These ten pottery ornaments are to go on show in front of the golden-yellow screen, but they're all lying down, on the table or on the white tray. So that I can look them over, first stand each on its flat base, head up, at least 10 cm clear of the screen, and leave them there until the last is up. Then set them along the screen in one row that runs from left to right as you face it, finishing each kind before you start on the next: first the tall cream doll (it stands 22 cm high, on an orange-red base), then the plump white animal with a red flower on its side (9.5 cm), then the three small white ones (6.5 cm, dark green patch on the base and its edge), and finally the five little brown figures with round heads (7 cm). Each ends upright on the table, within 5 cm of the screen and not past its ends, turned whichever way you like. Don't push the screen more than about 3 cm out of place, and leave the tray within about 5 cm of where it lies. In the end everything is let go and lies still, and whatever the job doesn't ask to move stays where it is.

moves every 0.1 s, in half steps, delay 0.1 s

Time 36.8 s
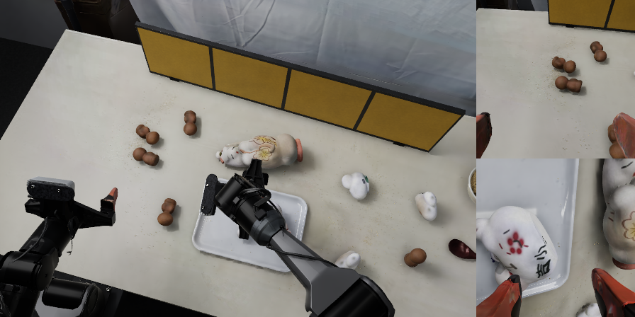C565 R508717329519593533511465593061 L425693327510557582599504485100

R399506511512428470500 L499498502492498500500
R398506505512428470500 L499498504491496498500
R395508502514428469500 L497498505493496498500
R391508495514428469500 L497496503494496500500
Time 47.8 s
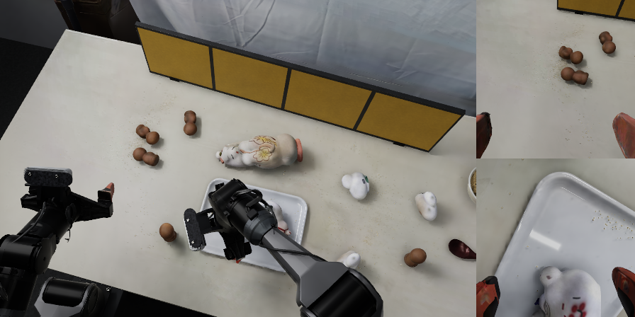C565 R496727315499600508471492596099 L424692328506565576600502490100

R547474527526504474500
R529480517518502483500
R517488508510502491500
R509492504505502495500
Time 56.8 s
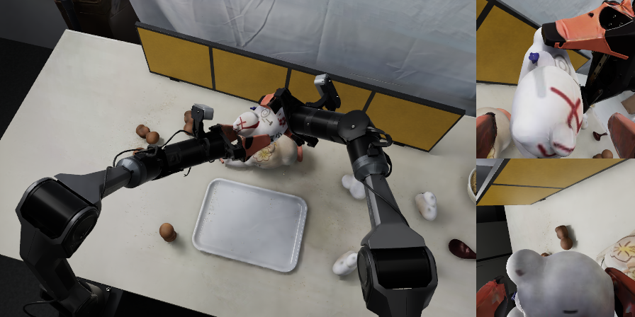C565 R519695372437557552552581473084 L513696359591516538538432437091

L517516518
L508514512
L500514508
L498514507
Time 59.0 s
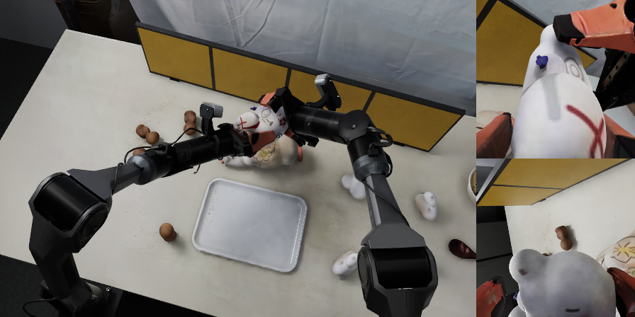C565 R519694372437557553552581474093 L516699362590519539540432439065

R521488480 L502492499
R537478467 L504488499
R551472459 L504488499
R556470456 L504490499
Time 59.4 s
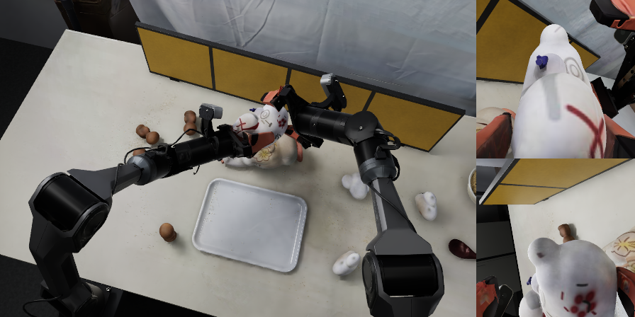C565 R521690369437556553551582474099 L516700362590520539541432439065

R558472453 L502492499
R554486454498502492500 L481496522506496500500
R549496453500504484500 L458502545510488506500
R554504446501504475500 L422514577514478513500
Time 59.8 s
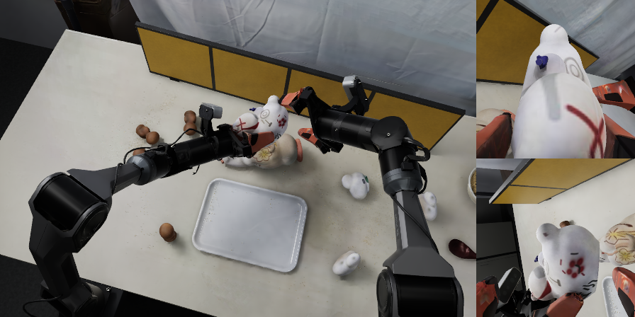C565 R529682362437556554551582475099 L515699362590519540541433438065

R564506437502506468500 L396526597514470519500
R577506425505508464500 L371538606513464525500
R585506417505510459500 L361546604512462528500
R589508409507512457500 L350550595510462530500
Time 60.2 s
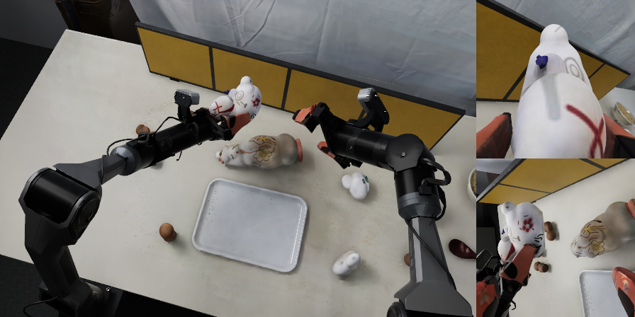C565 R538679350447563557562574476099 L499701377581522554556443440065

R589510407506512455500 L346552588508462531500
R588516404506512455500 L341550577506464531500
R588520404506512455500 L338550569504464530500
R585526400504512455500 L333550556502464531500
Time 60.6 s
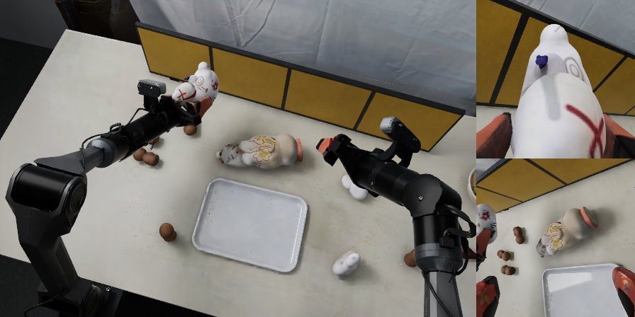C565 R550678334465569563576560476099 L475707391565529571575457449065

R583528401504512453500 L331550548500464531500
R580532399504512453500 L327552535496466532500
R578536398503512451500 L325552527494466533500
R576542398503512451500 L324554515492466531500
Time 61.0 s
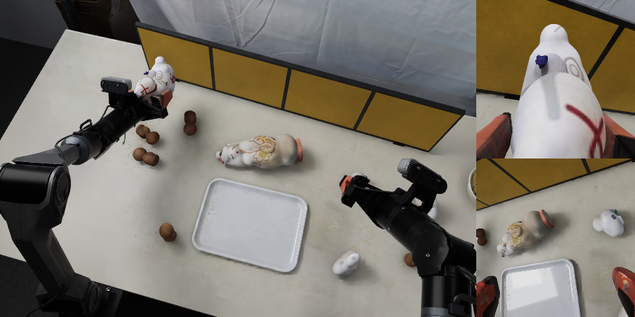C565 R561679317485573567587542473099 L448713400545536582589471464065

R574544399501514452500 L325556504492468531500
R571546402501512452500 L326558492489468530500
R567548405499512452500 L327558483488468530500
R560546417499512457500 L341558473486472526500
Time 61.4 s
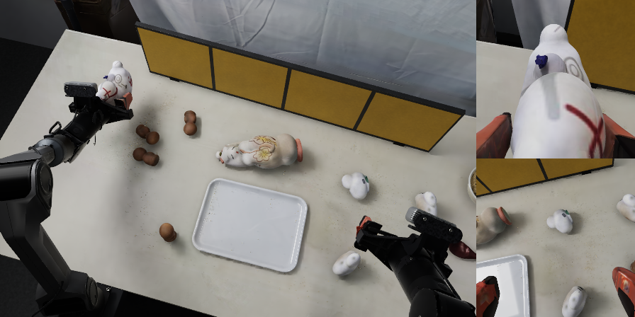C565 R571685300507571570592521469099 L420720401523544587597487480065

R553544428498510461500 L357560469486474525500
R544538447497508468500 L399562472488482516500
R536532459497506474500 L435566476491488511500
R525522477497504482500 L469548484493494504500
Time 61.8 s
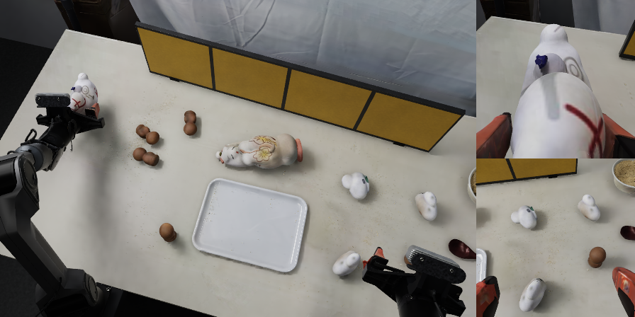C565 R577689288524567570593504464099 L398729397506550586600498494065

R518516489497502490500 L489526491
R512510499498502494500 L496508495
R511510501
R507510502 L501504498
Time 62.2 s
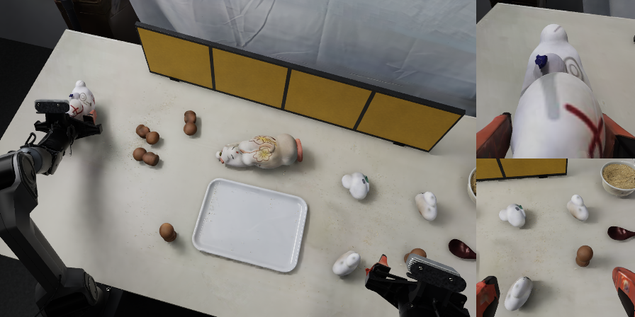C565 R580690286528566569593499463099 L396733396505552585600500494065

R507510502 L501504496
R504510501 L499504496
R502506501 L499504496
R502504501 L499504498
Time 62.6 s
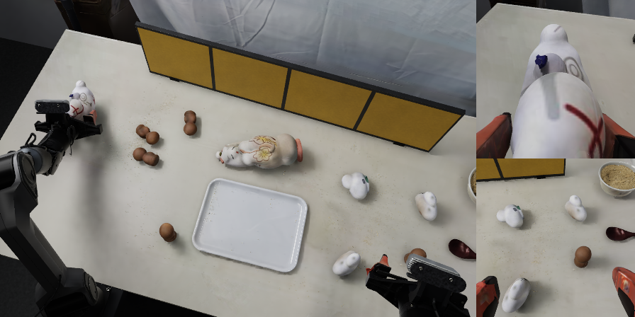C565 R580691286529566569593498463099 L396733396505552585600500494065

hold
hold
hold
hold
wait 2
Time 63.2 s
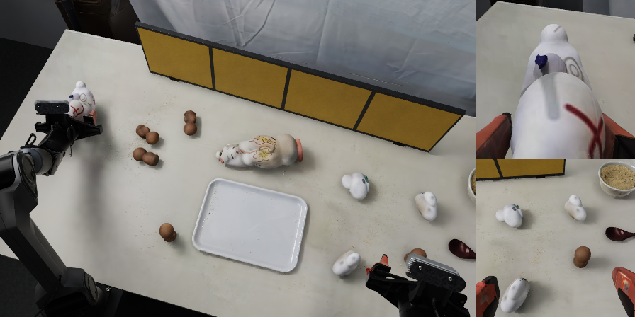C565 R580691286529566569593498463099 L396733396505552585600500495065

L500512500
L500522500
L500528500
L498526501
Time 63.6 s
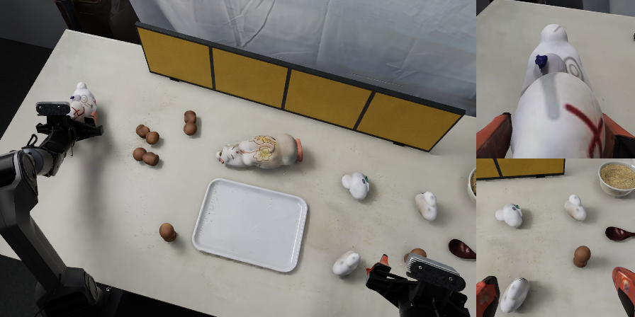C565 R580692286529566569593498463099 L396736396505552585600499495065

L498520501
L498514501
L498506501
hold
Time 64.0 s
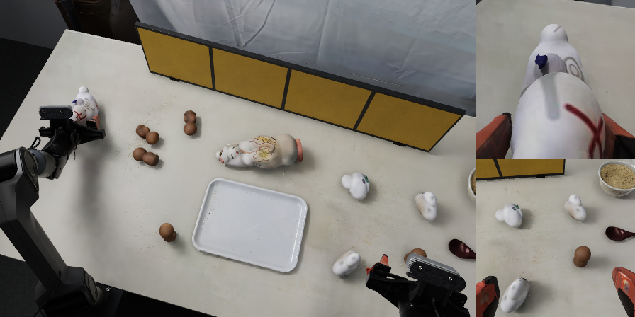C565 R580692286529566569593498463099 L396739396505553585600498495065

L498500501501500502532
L498500501501500502532
L500502500499500502521
L499506498
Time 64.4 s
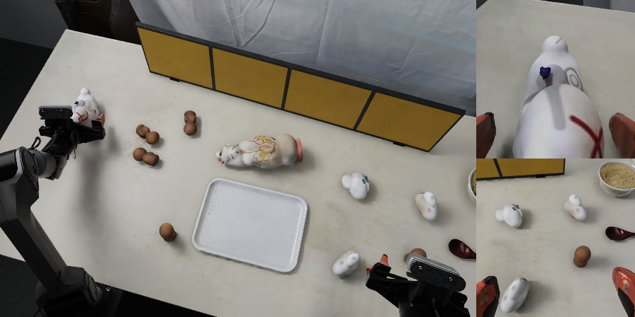C565 R580692286529566569593498463099 L396738396505551586600499495095

L499506496
L499506496
L499506498
L501504498
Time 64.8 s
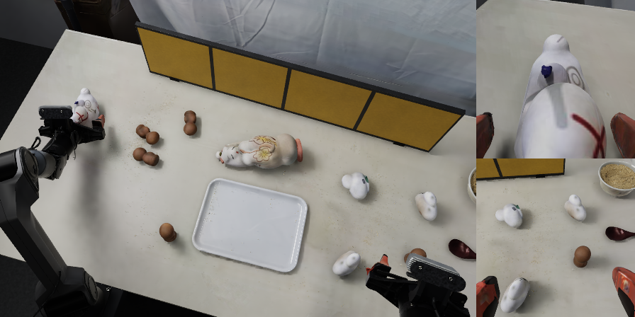C565 R580692286529566569593498463099 L396739396505551586600499495096

hold
hold
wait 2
L501468496501502498500
L504436491
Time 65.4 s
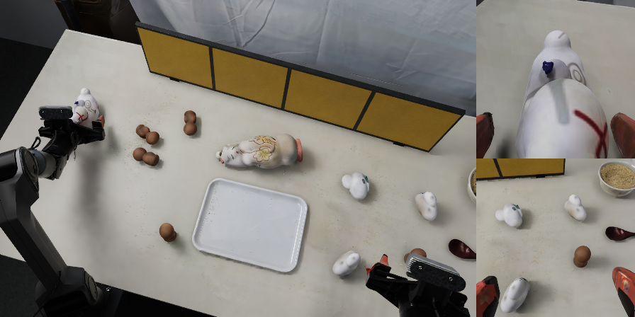C565 R580692286529566569593498463099 L396739396504552585600500495096

L493396475499496498500
L478378458496488499500
L444384441490466503496
L418398429485446504500
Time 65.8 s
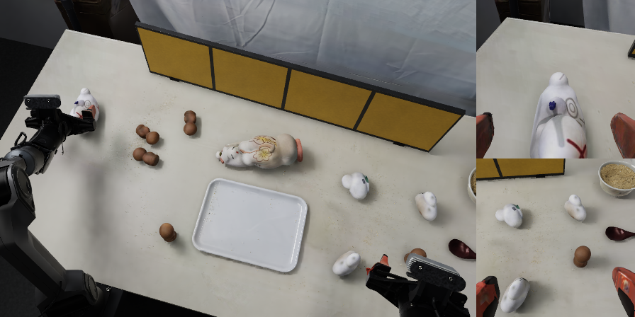C565 R580692286529566569593498463099 L394720393501551586600500499096

L414426412479434498488
L418446398474428488489
L448472386470430475488
L480490379466436466489
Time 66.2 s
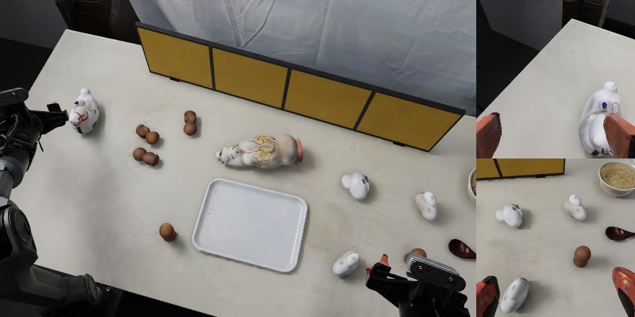C565 R580692286529566569593498463099 L380706379471559576594502534082

L521510388463448454488
L548520402463456448489
L576532428461468442488
L591540446462476438489
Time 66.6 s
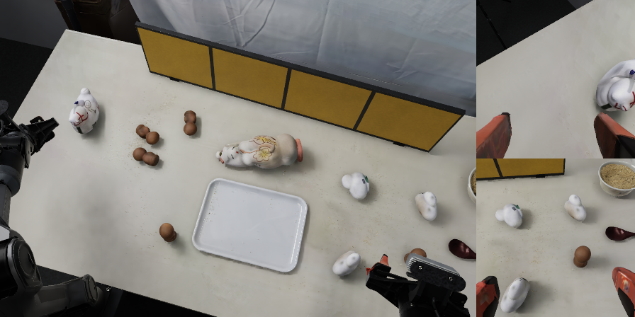C565 R580692286529566569593498463099 L382706361468579552578491562065

L604546472464482435488
L609554491461486434491
L613562513461490432495
L615566527461490432500
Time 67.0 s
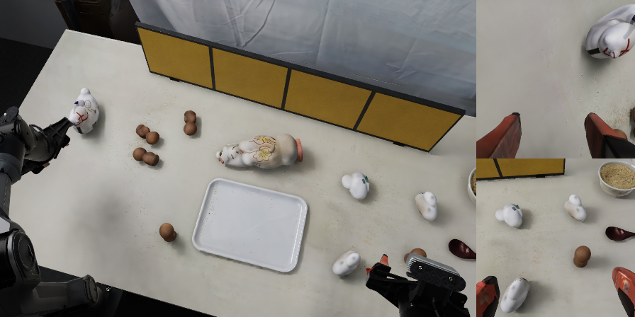C565 R580692286529566569593498463099 L395711356490593535566480572051

L615566535461492432500
L614564539461492434500
L603554536465494441500
L592546533469494448500
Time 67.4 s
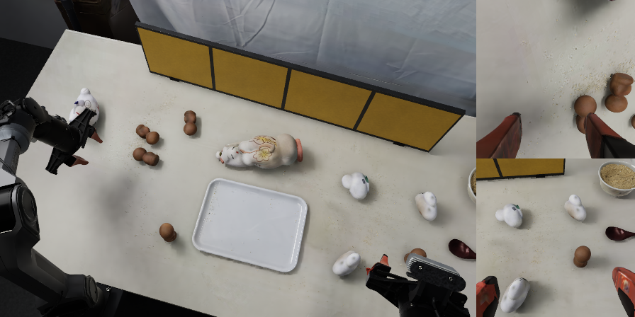C565 R580692286529566569593498463099 L412722362524596515552474581050

L573534524477496461500
L557526520481496468500
L536516511488498480500
L521510502493500489500
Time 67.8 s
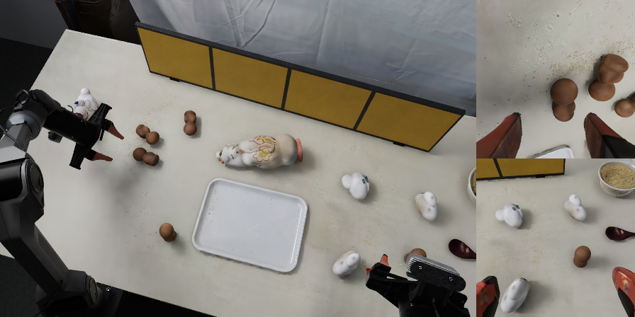C565 R580692286529566569593498463099 L424728367546589505543473586050

L512506499495502495500
L510506497
L510506497
L507506496
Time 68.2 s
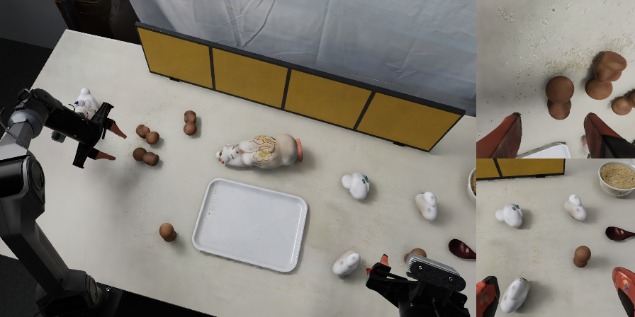C565 R580692286529566569593498463099 L426728368550587503541473587050

L505504496
L504502499
hold
hold
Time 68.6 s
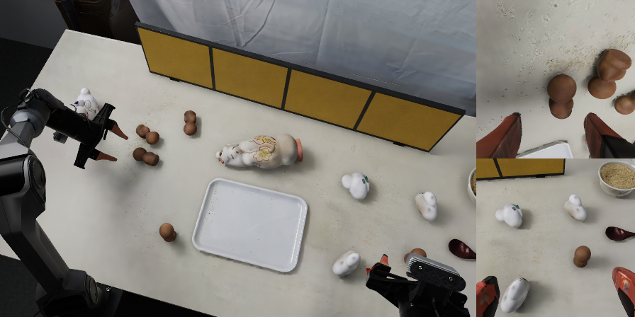C565 R580692286529566569593498463099 L427729367550586501542474587050

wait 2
L516520506492500502500
L534540511483502505500
L542554509481502505500
L538558504481502507500
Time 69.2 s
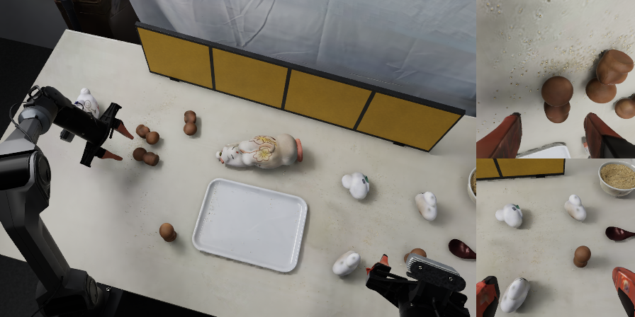C565 R580692286529566569593498463099 L430732369550586497542478588050

L527552499487502506500
L519546501491500506500
L511538501497500505500
L507532502
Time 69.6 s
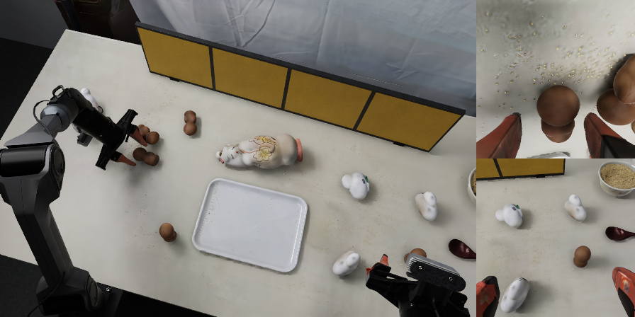C565 R580692286529566569593498463099 L436740368549586489544486589050

L501520504
L498514501
L498508499499500504495
L498508499499500502495
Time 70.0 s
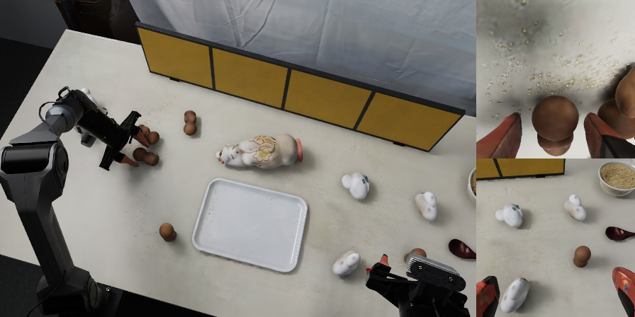C565 R580692286529566569593498463099 L437743369548587489544487589050

L498506499501500502490
L496506499501500502490
L496504499501500502490
L496502499501500502490
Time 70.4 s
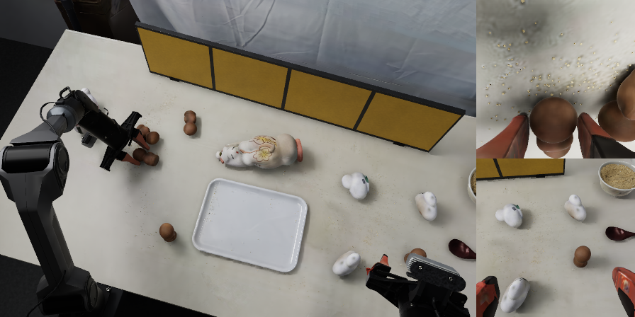C565 R580692286529566569593498463099 L437743369548587488544488589037

L496502499501500502495
L498502499501500502495
L498502499501500502495
L498502499501500502505
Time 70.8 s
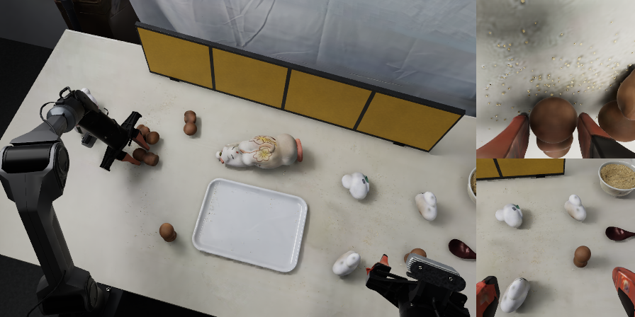C565 R580692286529566569593498463099 L437743369548587489544487589037

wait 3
L498468501505498505500
L499434502512494507500
L521422507531502516500
L546424510549512522500
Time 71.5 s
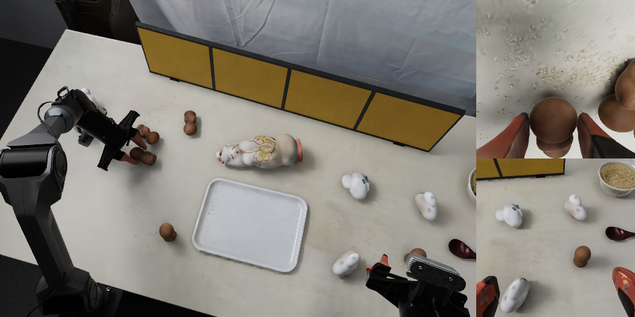C565 R580692286529566569593498463099 L436741368545589491544487589037

L567446511559522525500
L573462511563528524500
L575470509564532522500
L577470508565534518500
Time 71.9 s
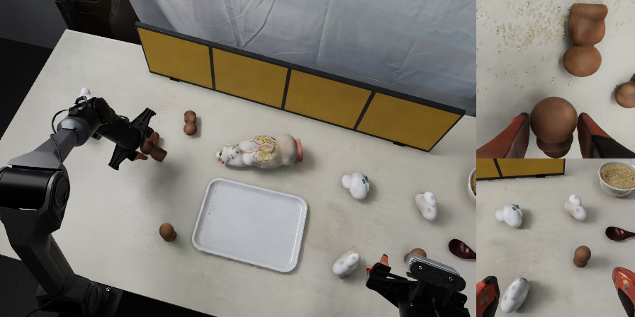C565 R580692286529566569593498463099 L446732368531594515557469576037

L578468504566536515500
L579468499568536515500
L570470489568536515500
L560470486569532517500
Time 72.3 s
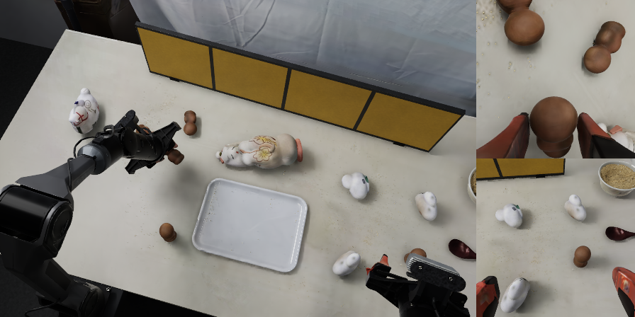C565 R580692286529566569593498463099 L457730367527589537573456551037

L534474480565526524500
L512476476564522530500
L478482473559514542500
L453484471555508549500
